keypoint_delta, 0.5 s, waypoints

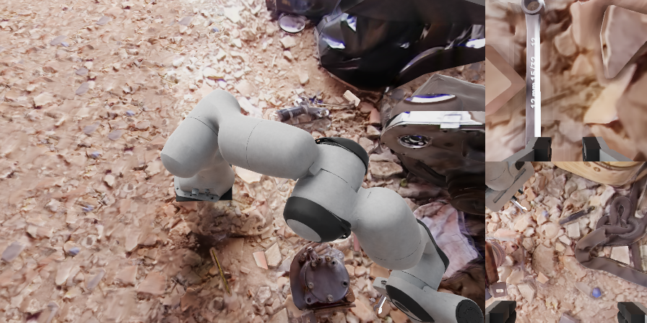R 251 578 -284, 2 100 -1, 4 -1 -100, 78. L 488 910 -86, 0 100 1, 78 1 -63, 24. Camera 927, 0 91 41, 100 0 0

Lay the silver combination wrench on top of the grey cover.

L482498524504500496497501502
